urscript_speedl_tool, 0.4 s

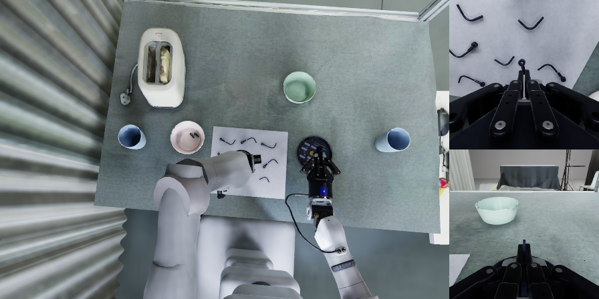R 318 989 149, 8 17 98, 100 0 -8, 4. L 52 988 116, 4 98 17, -99 6 -10, 5. Camera 1049, 0 99 15, 100 0 0

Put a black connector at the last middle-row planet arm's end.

speedl(in_tool([0.000, 0.000, 0.000, 0.00, 0.00, 0.00]), a=5) # right
rq_move(255) # right
speedl(in_tool([0.025, -0.029, 0.027, 0.04, -0.03, 0.70]), a=5) # left
rq_move(250) # left
